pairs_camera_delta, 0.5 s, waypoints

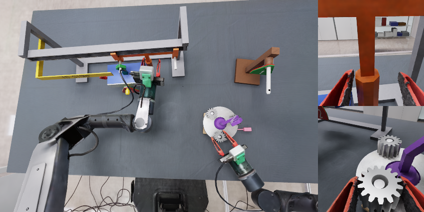R 234 122 578, -46 -79 41, 86 -50 -1, 42. L -27 -163 555, 12 -97 20, 99 11 -6, 51. Camera 717, -7 -15 -99

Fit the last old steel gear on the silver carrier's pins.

R: position x=+1 y=+1 z=+7 rotation rx=-0.2 ry=+0.1 rz=+0.2 grip=-16 | L: position x=+0 y=+0 z=+0
